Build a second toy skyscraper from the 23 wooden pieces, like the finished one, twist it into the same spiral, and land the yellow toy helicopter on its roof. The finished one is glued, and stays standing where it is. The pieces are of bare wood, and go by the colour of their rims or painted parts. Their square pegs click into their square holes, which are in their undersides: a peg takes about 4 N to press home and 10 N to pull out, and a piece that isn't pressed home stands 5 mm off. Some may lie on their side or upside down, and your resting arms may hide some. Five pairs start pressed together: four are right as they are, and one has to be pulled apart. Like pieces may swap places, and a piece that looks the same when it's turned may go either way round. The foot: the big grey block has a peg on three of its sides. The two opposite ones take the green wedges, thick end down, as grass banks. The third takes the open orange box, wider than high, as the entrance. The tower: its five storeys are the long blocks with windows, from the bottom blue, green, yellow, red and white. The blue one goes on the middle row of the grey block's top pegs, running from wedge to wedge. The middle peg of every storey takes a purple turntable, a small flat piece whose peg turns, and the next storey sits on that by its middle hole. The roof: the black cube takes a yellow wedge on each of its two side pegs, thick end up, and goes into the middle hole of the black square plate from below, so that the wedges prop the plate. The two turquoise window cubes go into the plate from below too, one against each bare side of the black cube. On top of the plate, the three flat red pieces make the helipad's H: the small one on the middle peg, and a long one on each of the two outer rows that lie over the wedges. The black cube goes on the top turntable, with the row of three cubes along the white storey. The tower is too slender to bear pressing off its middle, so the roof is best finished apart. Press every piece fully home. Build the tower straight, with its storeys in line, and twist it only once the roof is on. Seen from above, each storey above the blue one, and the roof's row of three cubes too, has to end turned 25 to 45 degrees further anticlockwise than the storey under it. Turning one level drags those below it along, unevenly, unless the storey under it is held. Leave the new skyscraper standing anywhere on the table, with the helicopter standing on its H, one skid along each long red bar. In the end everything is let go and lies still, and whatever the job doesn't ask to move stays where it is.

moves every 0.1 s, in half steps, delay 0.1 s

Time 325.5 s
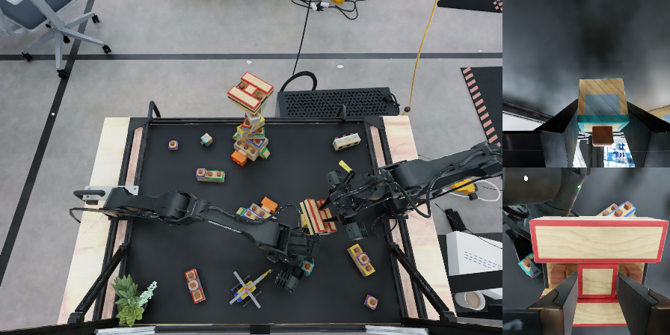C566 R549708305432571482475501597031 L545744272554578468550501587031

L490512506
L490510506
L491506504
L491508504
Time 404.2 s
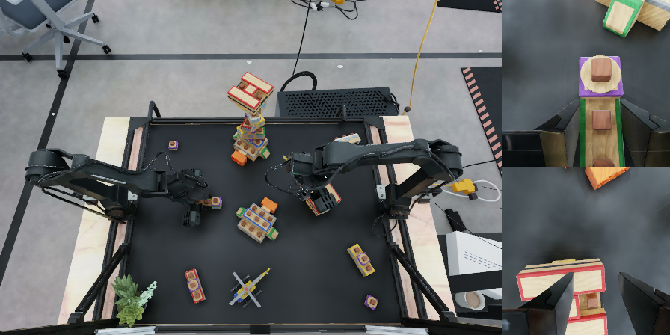C566 R537730332481598501461491592038 L464748327563578499499500400031

R357508499495522538500
R353506497493522542500
R353500493490522543500
R358500489489520542500
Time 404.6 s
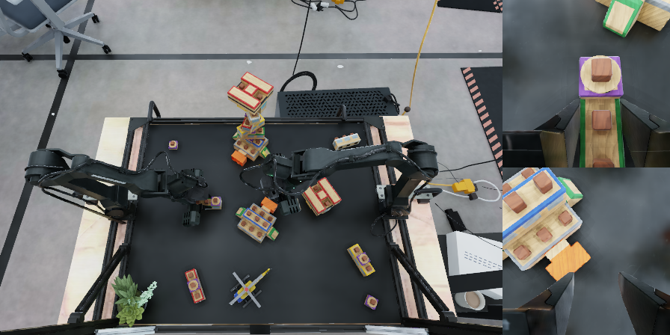C566 R508732331455589502480487597038 L464748327563578499499500400031

R365496488486518542500
R379496489485518540500
R396494486485514535500
R414494487485512531500
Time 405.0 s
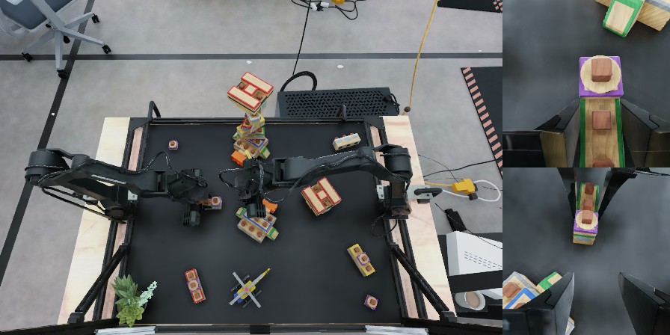C566 R483732329433574501495494600038 L464748327563578499499500400031

R431496489488508526500
R448496490492506519500
R472498494494504511500
R489498496
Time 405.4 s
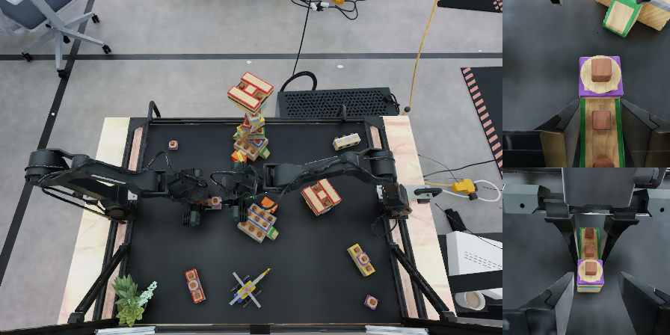C566 R473732326424564500500500600038 L464748327563578499499500400031

hold
hold
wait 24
R491518500500500500508
R481530501500500500508
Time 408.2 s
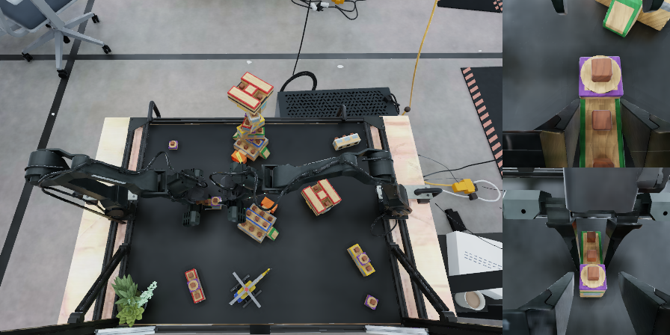C566 R472733326423564500500500600040 L464748327563578499499500400031

R482532499500500500505
R485522499
R488520500
R488520500
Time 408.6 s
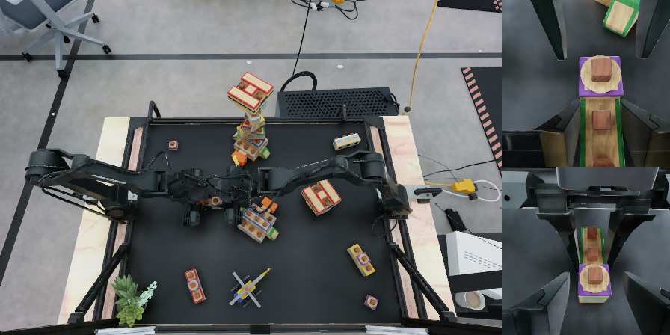C566 R469739327423564500500500600045 L464748327563578499499500400031

R489512499
R491510500
R496508498
R495504497
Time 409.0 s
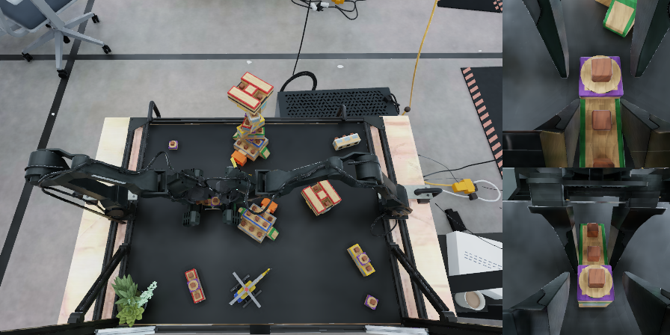C566 R468741327423564500500500600045 L464748327563578499499500400031

R496506500
R495512497
R496504500
R496502498
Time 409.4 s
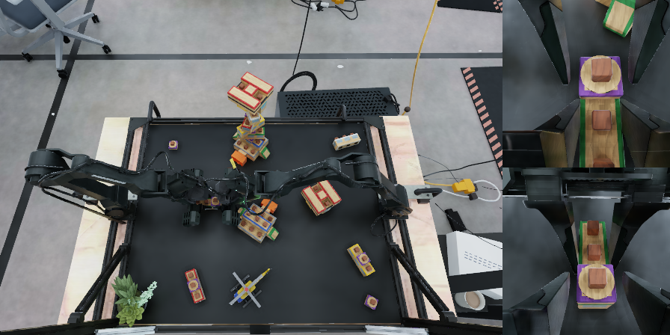C566 R467743327424564500500500600045 L464748327563578499499500400031

R498504499
R496502498500500500460
R496500498499500502460
R498498499499500502468
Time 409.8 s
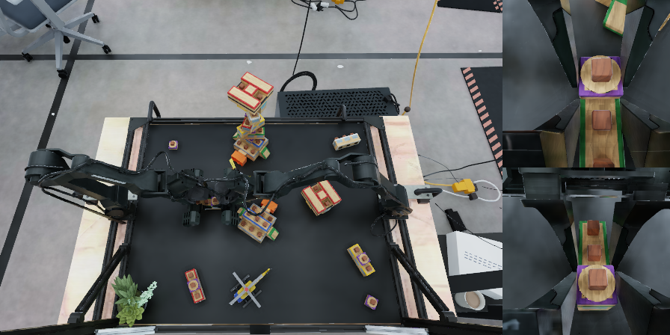C566 R467743327423564500500500600031 L464748327563578499499500400032

R500502500500500500470
R499498497500498500470
R499500502502500501471
hold
hold
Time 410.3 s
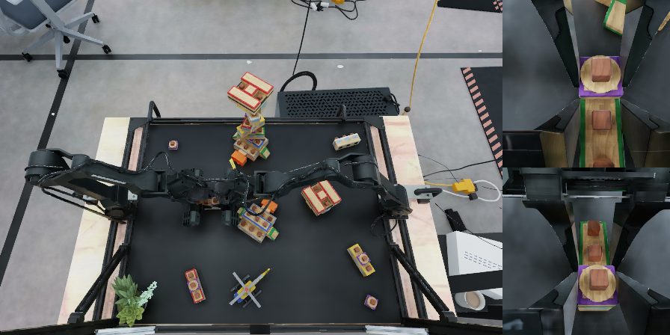C566 R467743327423564500500500600030 L464748327563578499499500400032

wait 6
L500502500
L503502499
L500504500
L500508500
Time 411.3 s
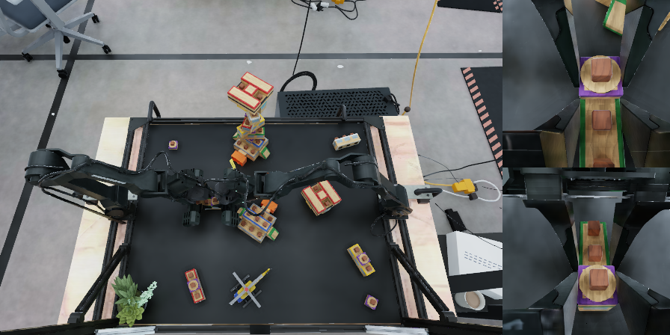C566 R467743327423564500500500600030 L464748327563577499499500400032

R499496502 L500508500
R499494497 L503506499
R498488499 L501510498
R499484497 L502508501
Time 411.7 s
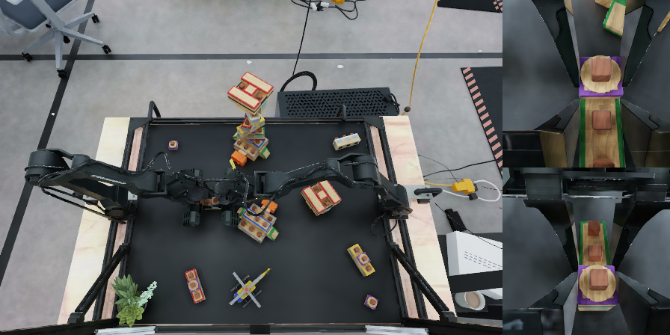C566 R467743327423564501500500600030 L464748327564577499500499400032

R500500500 L500500500
R500500500 L500500500
R496498503
L498506499
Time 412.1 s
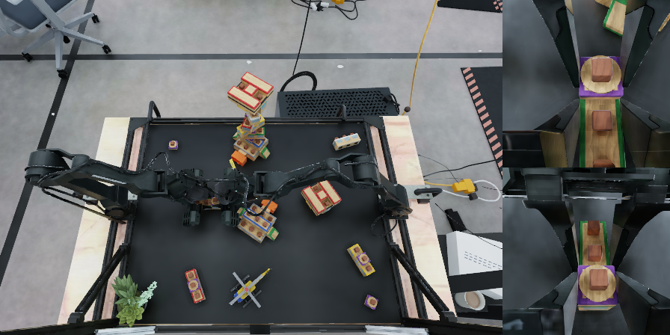C566 R467743327423564500500500600030 L464748327564577499500499400032

R499496502 L498494499
R500494500 L498494499
R500498500 L500496500
hold
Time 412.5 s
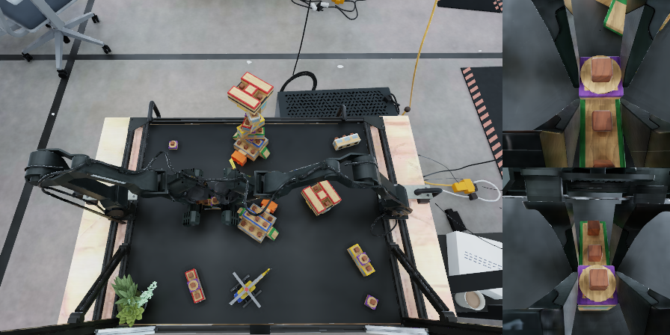C566 R467743327423564500500500600030 L464748327563578499500499400032

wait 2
L499500497
L499502497
L501504498
R500496500 L500504500
R500492500 L498508499
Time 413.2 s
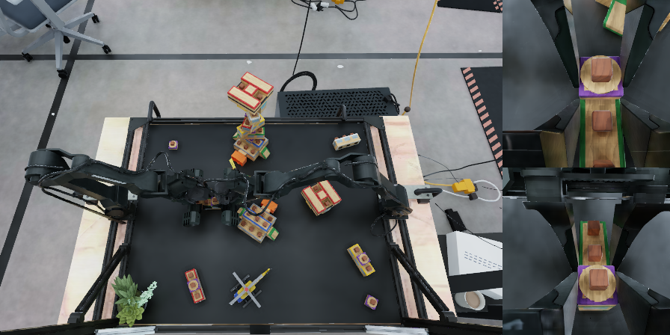C566 R467743327423564500500500600030 L464748327563577500500500400032

R500490500 L500508500
R500484500 L498510499
R499478502 L496514500
R496472503 L496516500
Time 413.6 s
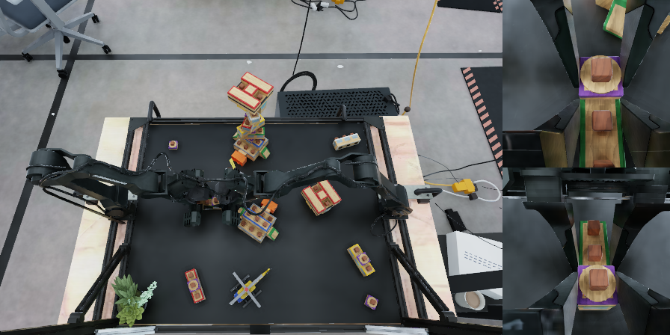C566 R468743327425566500500500600030 L465748327565576500500500400032

R496470500 L493520501
R495466502 L496516500
R494466499 L494514499
R500500500500500500490 L500500500500500500490
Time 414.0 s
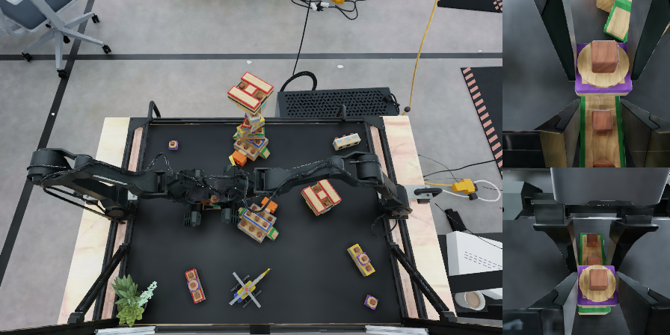C566 R466736327423563500500500600031 L465748327566575500500500400032

R500500500500500500490 L500500500500500500490
R498492499 L504500497
R497490501 L502486496
R499498497 L500480500
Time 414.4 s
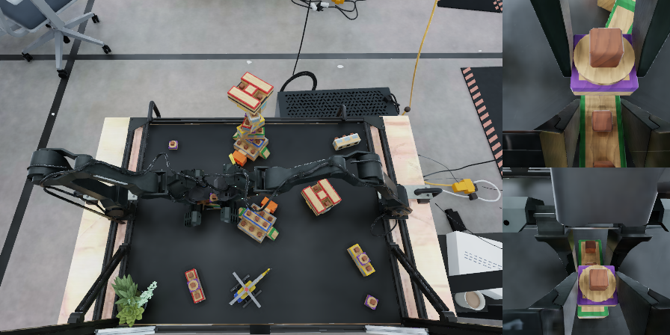C566 R466735327423563501500500600031 L464748327564577500501499400032

L502486501
L504492502
R501504498 L502496501
L502496501
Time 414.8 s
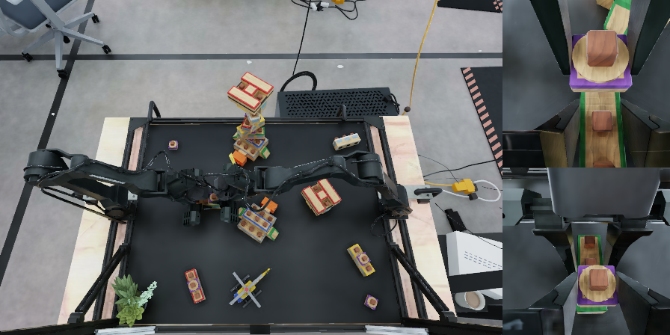C566 R466735327423563501501500600031 L464747327563577500501499400032

L503496499
hold
L504498500
L504498502
L502496501
hold
